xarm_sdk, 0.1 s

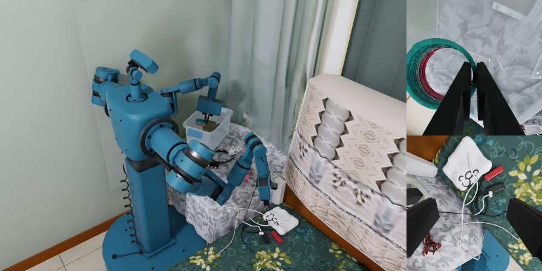R 385 -418 169, 25 -1 -97, -66 -73 -16, 72. L 530 240 179, -14 10 -98, 68 -71 -17, 5. Camera -543 -1209 1314, 48 67 -56, 81 -59 0
right.set_servo_cartesian([385.1, -418.3, 168.8, -170.5, -10.9, -43.7])
right.set_gripper_position(850)
left.set_servo_cartesian([530.1, 240.4, 178.5, -170.2, 2.0, 44.3])
left.set_gripper_position(58)

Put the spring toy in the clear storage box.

right.set_servo_cartesian([385.4, -418.3, 169.0, -170.4, -10.9, -43.7])
left.set_servo_cartesian([522.9, 265.2, 132.9, -168.0, 2.6, 52.0])
left.set_gripper_position(0)
